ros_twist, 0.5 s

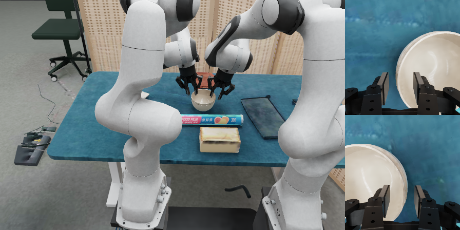R 523 3 91, 5 22 -97, -17 -96 -23, 30. L 540 121 91, 1 -22 -98, -16 -96 21, 30. Camera -572 82 821, 78 9 -62, 12 -99 0

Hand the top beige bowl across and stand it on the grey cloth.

right_twist: {linear: {x: -0.001, y: 0.005, z: -0.001}, angular: {x: 0.04, y: -0.04, z: 0.00}}
right_gripper: {position: 0.030}
left_twist: {linear: {x: -0.001, y: 0.000, z: -0.001}, angular: {x: 0.00, y: -0.01, z: 0.00}}
left_gripper: {position: 0.000}
